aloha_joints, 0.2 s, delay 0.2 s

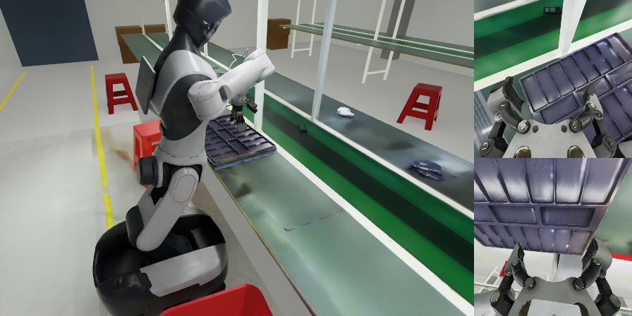R joints 29 -104 -34 -86 106 51 8, 294 130 155, -1 11 -99, 6 -99 -11, 120. L joints 101 -68 -135 -114 32 -48 -67, 362 438 209, 76 -32 -57, -40 -92 0, 121. Camera -328 -1237 856, 36 78 -52, 91 -42 0
[1.759, -1.194, -2.363, -1.982, 0.563, -0.841, -1.167, 1.00, 0.498, -1.812, -0.592, -1.505, 1.849, 0.883, 0.148, 0.99]

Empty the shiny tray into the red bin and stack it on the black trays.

done
